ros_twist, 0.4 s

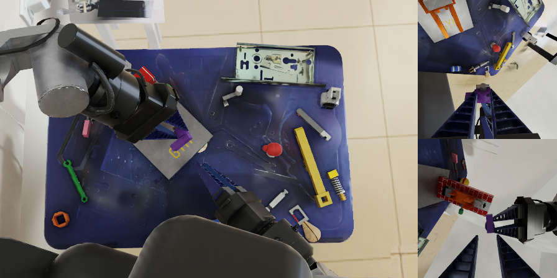R 248 42 259, 46 86 -22, -21 35 91, 31. L 300 102 261, 5 -54 -84, 71 -57 41, 22. Camera 138 -1 1166, 18 5 -98, 28 -96 0

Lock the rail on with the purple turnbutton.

right_twist: {linear: {x: -0.003, y: 0.003, z: 0.001}, angular: {x: -0.01, y: -0.01, z: 0.01}}
right_gripper: {position: 0.030}
left_twist: {linear: {x: 0.000, y: 0.000, z: 0.000}, angular: {x: 0.00, y: 0.00, z: 0.00}}
left_gripper: {position: 0.000}
